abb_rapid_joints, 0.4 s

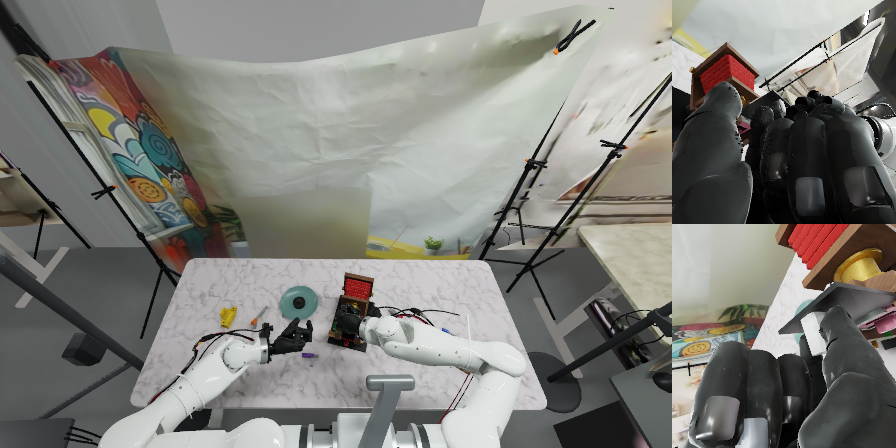R joints -25 -46 11 -124 -89 -31 28, 434 7 280, 50 -13 -86, -25 -97 0, 13, tips 25 -142 204, 33 -148 187, 12 -122 113, 25 -126 115, 25 -115 98. L joints 1 1 26 -121 141 28 31, 390 171 313, 94 -23 -25, -24 -97 1, 25, tips -13 151 189, -2 173 194, -9 130 109, -4 127 98, 8 126 85. Camera -88 66 1320, 69 -1 -73, -1 -100 1
T_ROB_R: MoveAbsJ [-24.9,-46.0,11.3,-123.7,-89.1,-30.8,27.8], vmax, fine, tool0;
T_ROB_R: g_MoveTo 13.4;
T_ROB_R: Set_thumb [25.2,-141.6,203.8];
T_ROB_R: Set_index [32.6,-147.9,186.6];
T_ROB_R: Set_middle [12.3,-121.8,112.6];
T_ROB_R: Set_ring [25.3,-125.7,114.7];
T_ROB_R: Set_little [25.2,-114.6,97.9];
T_ROB_L: MoveAbsJ [1.0,1.2,26.1,-121.4,141.4,27.5,31.1], vmax, fine, tool0;
T_ROB_L: g_MoveTo 24.6;
T_ROB_L: Set_thumb [-12.9,150.7,189.2];
T_ROB_L: Set_index [-2.2,172.7,193.7];
T_ROB_L: Set_middle [-8.6,130.3,109.1];
T_ROB_L: Set_ring [-3.9,126.5,97.7];
T_ROB_L: Set_little [8.5,126.0,85.3];

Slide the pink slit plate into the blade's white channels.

T_ROB_R: MoveAbsJ [-25.9,-46.0,10.3,-123.0,-91.0,-29.7,26.8], vmax, fine, tool0;
T_ROB_R: g_MoveTo 0.0;
T_ROB_R: Set_thumb [24.5,-142.0,203.9];
T_ROB_R: Set_index [32.6,-148.1,186.8];
T_ROB_R: Set_ring [25.2,-125.7,114.6];
T_ROB_R: Set_little [25.0,-114.6,97.7];
T_ROB_L: g_MoveTo 27.3;
T_ROB_L: Set_index [-2.1,172.5,193.6];
